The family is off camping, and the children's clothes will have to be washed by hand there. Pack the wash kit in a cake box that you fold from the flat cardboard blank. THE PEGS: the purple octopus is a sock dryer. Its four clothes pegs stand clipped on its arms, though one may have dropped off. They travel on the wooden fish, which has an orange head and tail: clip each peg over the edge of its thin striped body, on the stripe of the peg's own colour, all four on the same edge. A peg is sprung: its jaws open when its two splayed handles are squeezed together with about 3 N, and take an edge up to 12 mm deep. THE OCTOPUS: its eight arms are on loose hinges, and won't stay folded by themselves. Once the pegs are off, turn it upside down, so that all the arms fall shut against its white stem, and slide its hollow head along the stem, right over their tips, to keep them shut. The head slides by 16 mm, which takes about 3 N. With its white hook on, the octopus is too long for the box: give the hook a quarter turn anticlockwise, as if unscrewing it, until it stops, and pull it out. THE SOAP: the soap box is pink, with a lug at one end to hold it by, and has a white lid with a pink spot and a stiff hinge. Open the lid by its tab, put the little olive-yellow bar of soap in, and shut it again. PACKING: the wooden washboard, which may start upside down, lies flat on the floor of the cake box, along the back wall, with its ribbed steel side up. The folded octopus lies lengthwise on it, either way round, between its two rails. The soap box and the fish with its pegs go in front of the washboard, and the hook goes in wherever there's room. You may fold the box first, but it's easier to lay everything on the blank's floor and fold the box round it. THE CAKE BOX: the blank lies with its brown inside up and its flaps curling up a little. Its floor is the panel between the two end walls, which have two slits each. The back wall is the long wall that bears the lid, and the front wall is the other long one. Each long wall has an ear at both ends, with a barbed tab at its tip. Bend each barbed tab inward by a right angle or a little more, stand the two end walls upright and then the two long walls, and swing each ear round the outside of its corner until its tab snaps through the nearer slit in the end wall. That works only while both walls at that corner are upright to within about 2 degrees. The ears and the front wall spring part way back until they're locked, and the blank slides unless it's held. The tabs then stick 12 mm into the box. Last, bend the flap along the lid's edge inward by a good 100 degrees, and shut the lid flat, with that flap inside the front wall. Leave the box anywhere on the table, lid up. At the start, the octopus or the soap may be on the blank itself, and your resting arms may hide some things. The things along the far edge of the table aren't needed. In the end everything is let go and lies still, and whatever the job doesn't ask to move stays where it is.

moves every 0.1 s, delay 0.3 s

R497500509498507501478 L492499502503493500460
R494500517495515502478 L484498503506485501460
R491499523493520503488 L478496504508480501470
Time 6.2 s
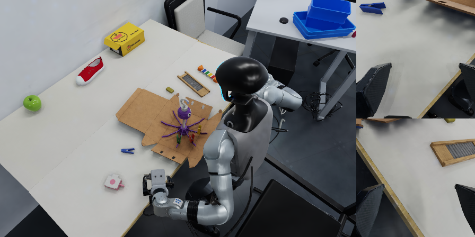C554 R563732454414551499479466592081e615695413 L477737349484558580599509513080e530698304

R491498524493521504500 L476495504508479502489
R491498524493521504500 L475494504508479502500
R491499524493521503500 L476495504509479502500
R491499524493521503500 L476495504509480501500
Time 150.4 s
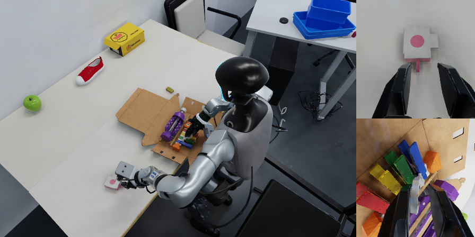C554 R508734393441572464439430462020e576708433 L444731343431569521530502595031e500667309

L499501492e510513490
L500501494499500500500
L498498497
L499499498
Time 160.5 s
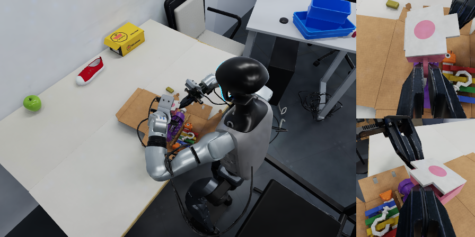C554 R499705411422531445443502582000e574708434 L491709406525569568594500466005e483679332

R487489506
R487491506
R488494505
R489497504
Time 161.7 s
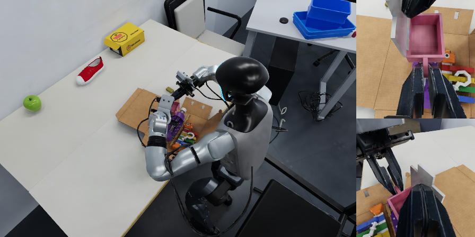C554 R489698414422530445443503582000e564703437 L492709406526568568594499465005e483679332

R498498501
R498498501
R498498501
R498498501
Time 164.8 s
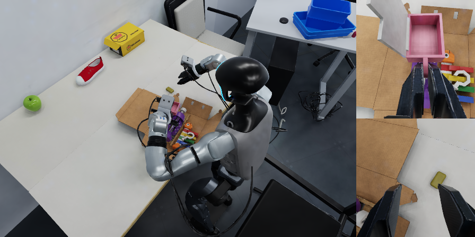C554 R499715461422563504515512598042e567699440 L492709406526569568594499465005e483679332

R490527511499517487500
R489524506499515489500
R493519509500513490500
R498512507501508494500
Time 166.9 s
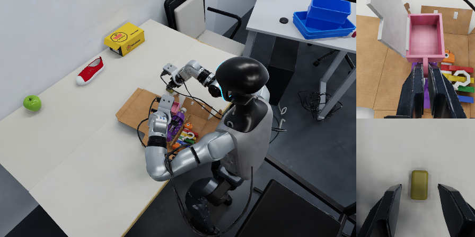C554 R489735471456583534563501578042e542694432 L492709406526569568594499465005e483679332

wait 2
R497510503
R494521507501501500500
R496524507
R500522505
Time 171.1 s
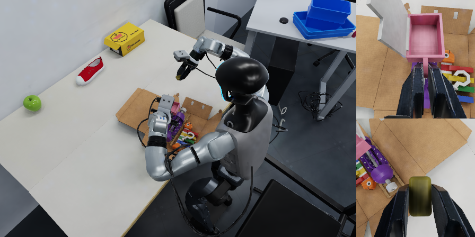C554 R500699448444575465455508589023e565674449 L492709406526569568594499465005e483679332

R494493464498476507490
R493495463499477507490e489499498
R492497464499478507490e488499497
R493497467497481506490
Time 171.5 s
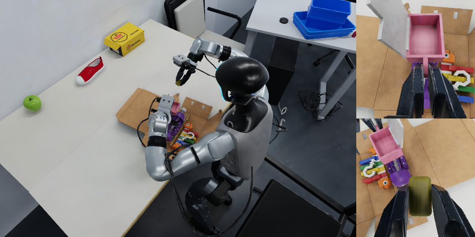C554 R499698436453571448432508573023e563674448 L492709406526569568594499465005e483679332

R493497472497485506490
R495493484498491505490
R495492487498493505490
R495493488498493504490
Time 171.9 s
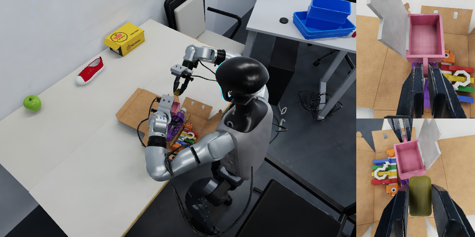C554 R497700424465570438416505553023e558675447 L492709406526569568594499465005e483679332

R495493488498492504490
R495492490498494504490
R495492491498495504490e497493499
R496492492499495504490e497492500
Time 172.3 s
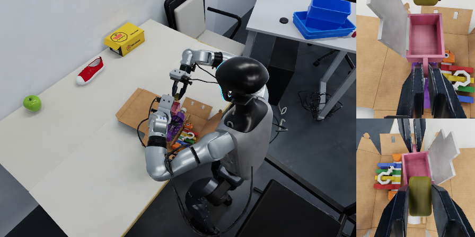C554 R497701419470568433411505545023e556676446 L492709406526569568594499465005e483679332

R496492491498495504490
R496493492497496504490
R495491493497497504490
R496490496497498504490
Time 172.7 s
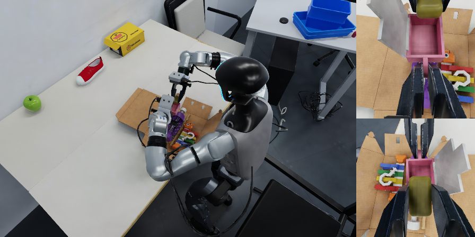C554 R496702416475569432408504539023e554675446 L492709406526569568594499465005e483679332

R496490498498499504490
R496489499498499504490
R497490499498500503490
R497490499498500503490
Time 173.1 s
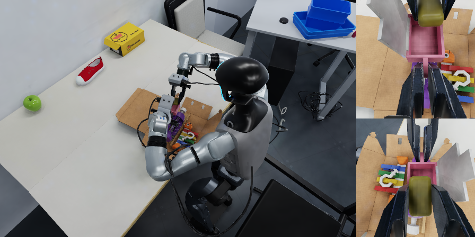C554 R496702414476568431407504536023e553675445 L492709406526569568594499465005e483679332

R497491498498500503490
R498493499
R499496500
R499498500
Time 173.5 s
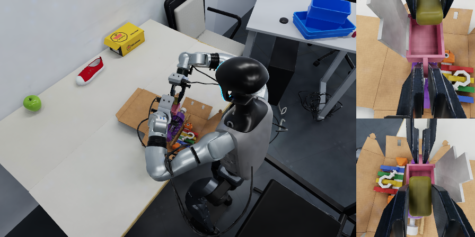C554 R495701414475567430407503536023e553675445 L492709406526569568594499465005e483679332

hold
hold
hold
hold
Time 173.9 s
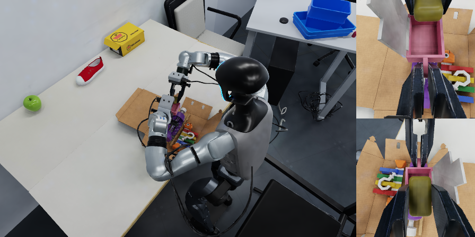C554 R495700414474566430407502536023e553675445 L492709406526569568594499465005e483679332

R498504494
R496509489
R496515489
R499521493
R500517498500501499514
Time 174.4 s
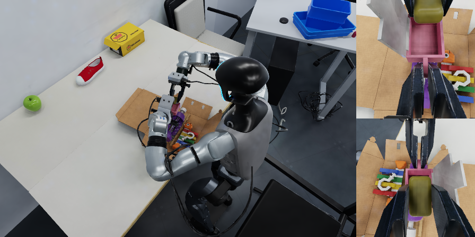C554 R495700414474566429407501536023e553675445 L492709406526569568594499465005e483679332

R500510500500501499509
R500505502501501499505
R500505502
R500505502
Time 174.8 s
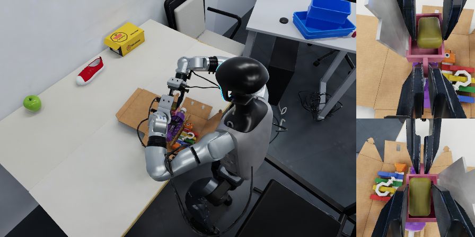C554 R494704410474565428406502535029e552678445 L492709406526569568594499466005e483679332

R500505502
R503492510
R506479517
R507478519
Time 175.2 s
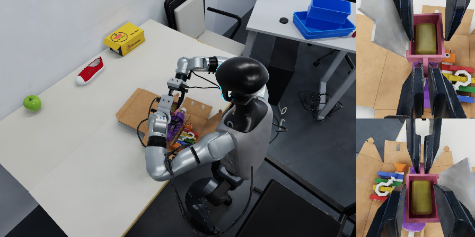C554 R494704410475565428406502535032e552677445 L492709406526569568594499466005e483679332

R506484515
R505490511
R504491509
R503492509e505489502
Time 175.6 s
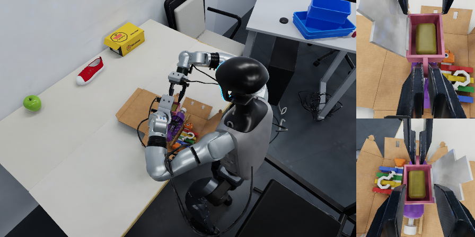C554 R495700416474567430407502537032e553675445 L492709406526569568594499465005e483679332

R503493508e505489502
R504495507
R503496506
R502495505
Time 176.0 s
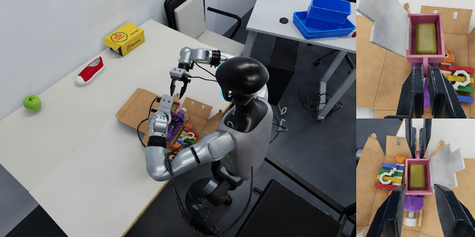C554 R496698419474566430407502536032e554673446 L492709406526569568594499465005e483679332

R502496503
R501497501
R501497500
R501497500
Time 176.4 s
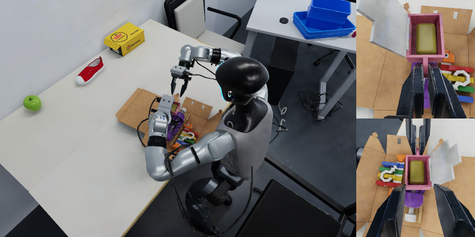C554 R497697421474566430407502536032e555671446 L492709406526569568594499465005e483679332

R501497500
R501498500
hold
hold
hold
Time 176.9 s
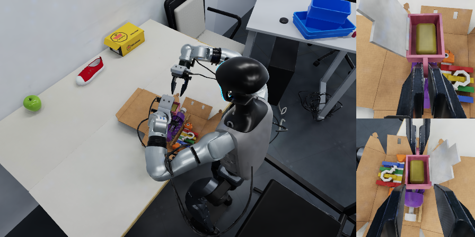C554 R497697421474566429407502536032e555671446 L492709406526569568594499465005e483679332

hold
R487504506500500501469
R474509512500500501469
R475510513501501500483
R474513514
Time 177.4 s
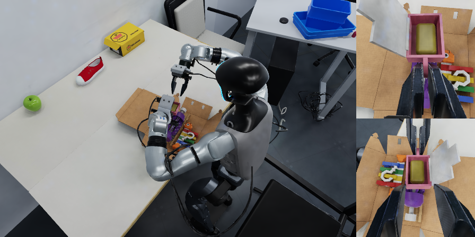C554 R497697421474565429407502536025e554671446 L492709406526569568594499465005e483679332

R470514510
R478512508
R486507497
R489505479
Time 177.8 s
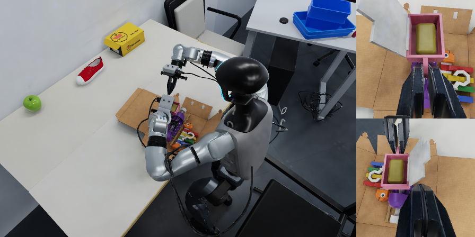C554 R487699423475565428406502535000e545672441 L492709406526569568594499465005e483679332

R490504475
R501498484
R508493492
R514491492
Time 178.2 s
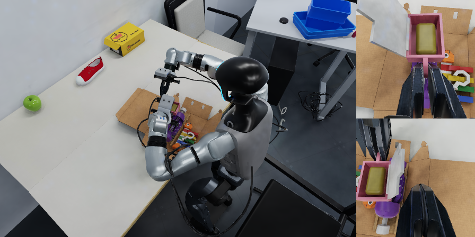C554 R481701420473565429407501536000e537670435 L492709406526569568594499465005e483679332

R515492489
R517493488
R517494487e518489511
R518497487e518491510
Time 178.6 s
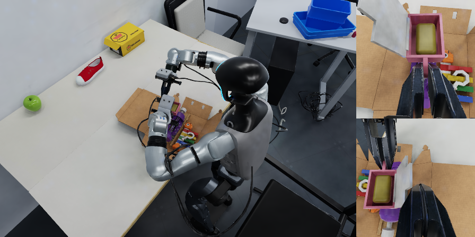C554 R483699418472566430407501538000e542668439 L492709406527569568593498464005e483679332

R519503488
R519508489
R518511490
R515514492
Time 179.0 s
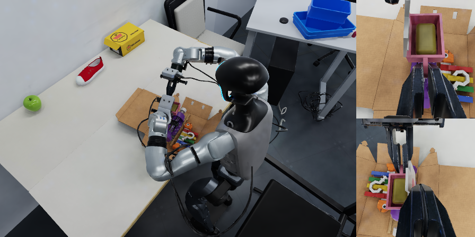C554 R489696415472566430407500537000e549665443 L492709406527569568593499465005e483679332

R511513493
R508512495
R505509496
R504509498
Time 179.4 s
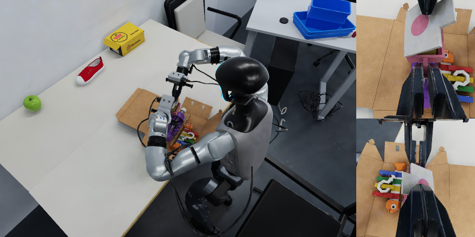C554 R494698413473566430407500537000e554665446 L492709406527569568594499465005e483679332

R503509499
R503511499
R502512499
R502511500
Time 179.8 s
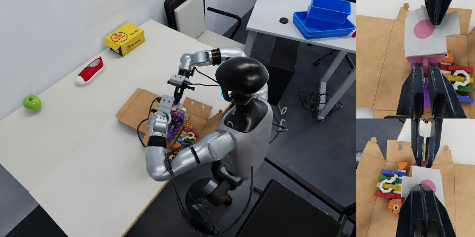C554 R496701412473566430407501536000e555666446 L492709406527569568594499465005e483679332

R501508500
R501505500
R501505500
R501505500
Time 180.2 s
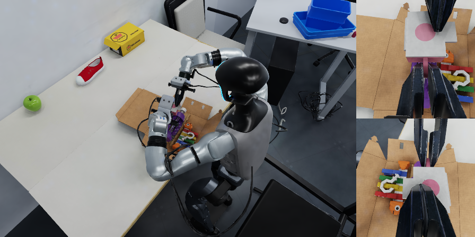C554 R497703411474565429407502536000e556668446 L492709406527569568594499465005e483679332

R501505500
R501504501
R501503501
R501503501
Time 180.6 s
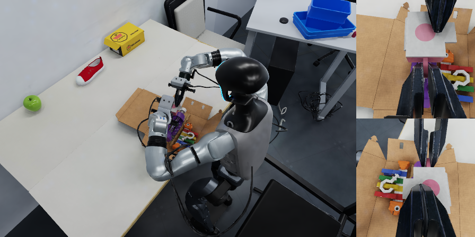C554 R497704411474565429407501536000e556668446 L492710406527569568594498465005e483679332

R501503501
R500502501
hold
L500498501
L500498501
R510491506501499503500 L500498501
R520481511503497506500 L499498501
R524476510503495507500
R528479504503492512500 L499502498
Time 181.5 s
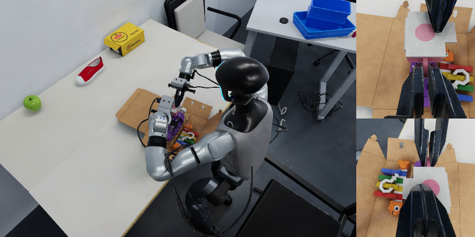C554 R497704411473565429407501536000e557668447 L492710406527569567594498465005e483679332

R532483501504490516500 L500504497
R530487500505490516500 L500504497
R530489498506488518530 L500504498
R533490501506487519530 L500502499
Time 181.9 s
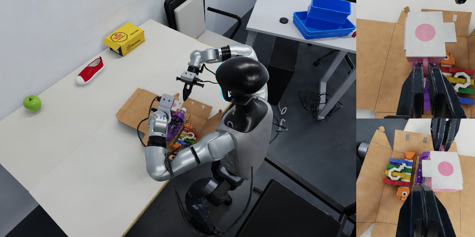C554 R507700417471568432406494534000e567665448 L492708406527567569593500464005e483679332

R527491501505489516521 L500502499
R521493500505489517500 L512511501498499500496
R521497502506489518500 L524519504497499501496
R518497504505490516500 L527520504497500501496
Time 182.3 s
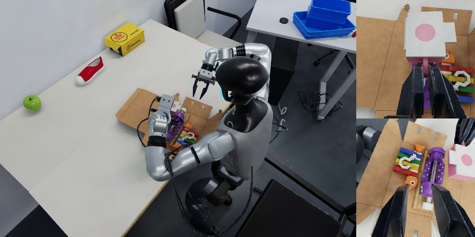C554 R519700420467568435406477524028e582663447 L492709406526568568594499465005e483680332

R517499504505489516500 L528520504497500501496
R516502506506490517500 L529523504496499502496
R515502507505492515500 L528521503496499501496
R513503507505491516500 L527522502496499501496
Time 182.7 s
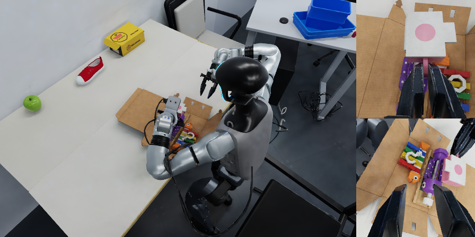C554 R527701422463567436409461512030e590662444 L498714408524570567594500466005e483684335

R513506508505490517500 L529524502496499501496
R512506508505491515500 L527521502496500501496
R511507508505491515500 L527522501496500502496
R509509509506491516500 L530524502496499502496
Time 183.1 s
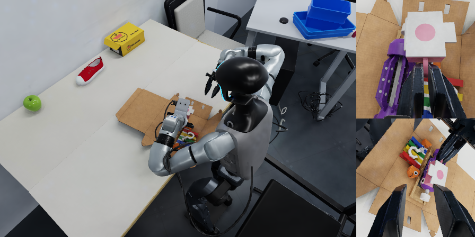C554 R532704425458565437416446501030e592662443 L508722410522573565595500468005e484691341

R508508508505492514500 L528522502496500501496
R506511511506490515500 L515514499497500501496
R505515513507489518500 L505506498
R502522517508488520500 L504502498
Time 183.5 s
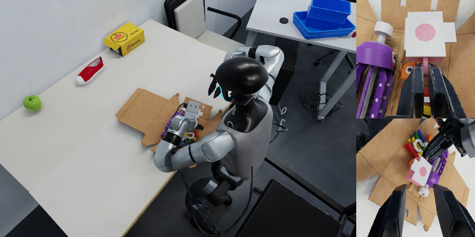C554 R536708429453563438426434489030e592664443 L518729412520575563595500469005e488698348

R499523520510488520500e492548503 L505501498
R492523522510489519500e485553501 L505501498
R489518524509493517500 L505501498
R492517524510495512500 L505500499
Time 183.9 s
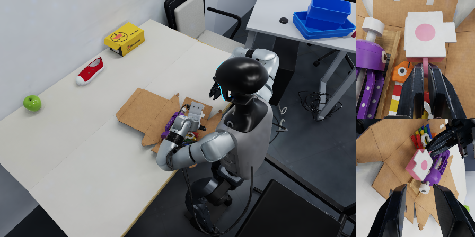C554 R537717433449557436443422476030e590673445 L519731412518577562596501471005e489700350

R498511515507497506500 L503500500
R498510510504496505500
R495509505502496505500e491494504
R495511506502496505500e490494504
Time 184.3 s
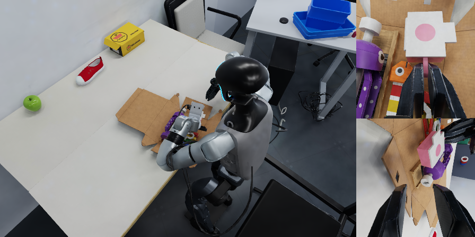C554 R533725440443552437461415464030e585687445 L520731411519577561595501470005e489700350

R498508504500497504500
R498506503500498503500
R498506502501498502500
R497504502500498503500
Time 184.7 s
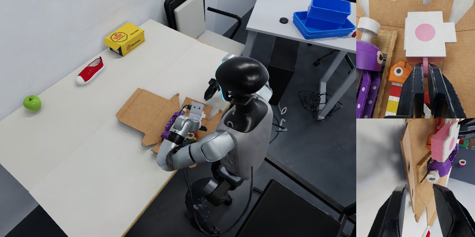C554 R531729443442552437469414458030e582686446 L520732411519577561595501469005e489701350

R496503503500498503500
R497503504500499503500e492495503 Le497496500
R499501502e495494502 Le497496500
hold
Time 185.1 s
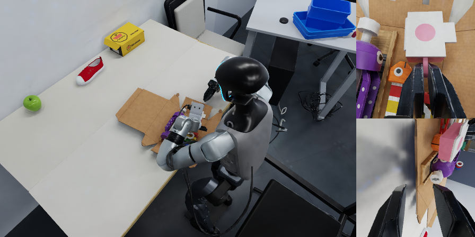C554 R531732444442550436473414457030e580687446 L520732411519577561595501469005e489700350

R500497500
R499496501
R499495501
R499496500
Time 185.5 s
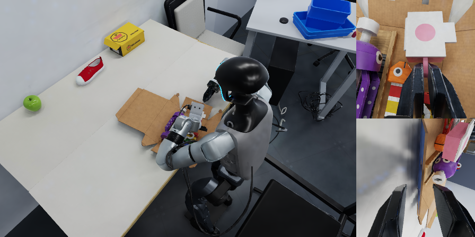C554 R530734444442550435476414455030e578686447 L520732411519577561595500469005e489700350

R500497500
hold
hold
hold
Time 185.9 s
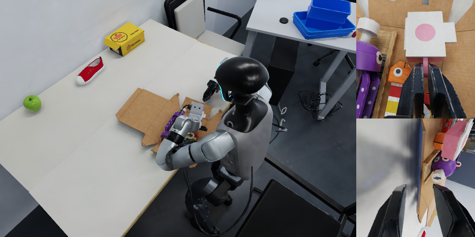C554 R530733445441549436475414456030e578686447 L520732411520577561595500469005e489700350

hold
L501507500
L501512501
L500515502
L500513503
L500508502
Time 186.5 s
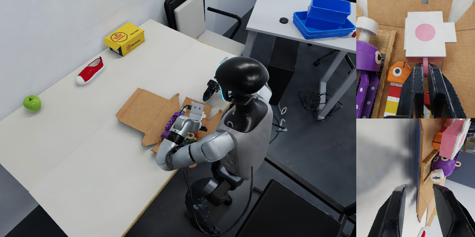C554 R530733444441549436476413456030e578686447 L521733411520577561595500469005e489700350

L500507501
L500508500
L499510500
L499509500
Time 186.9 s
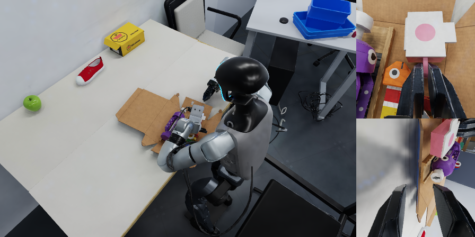C554 R530733444441549436476413456030e578686447 L521736412519577561595501469005e490701349

L499508500
L499506500
L499505500499499500514
L500503500499499500509
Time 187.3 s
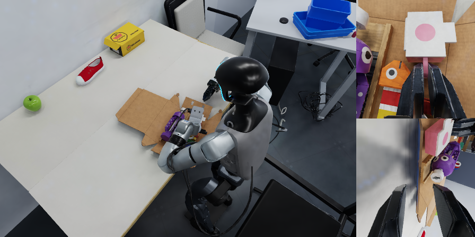C554 R530733444441549436476413456030e578686447 L521739412519577561595501469005e490702348

L500502499499499500505
L500502498
L500502498
hold
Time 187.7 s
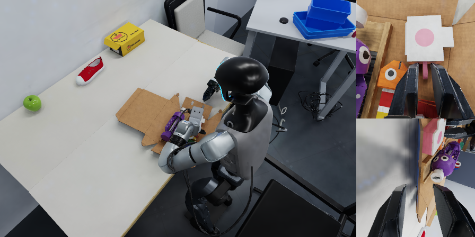C554 R530733444441549436476413456030e578686447 L521740412519577561595501470014e491702348

hold
hold
hold
hold
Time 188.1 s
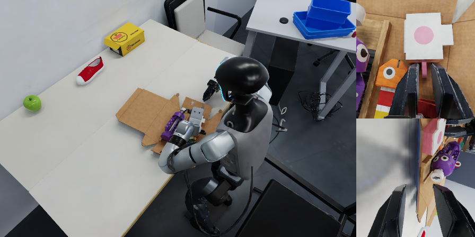C554 R530733444441549436476413456030e578686447 L521740412519577561595500470013e490702348

L497478498501502501500
L494456496502503502500
L486454489504507504500
L480467482505510506500
L475477481506510508500
L473478485508511509516
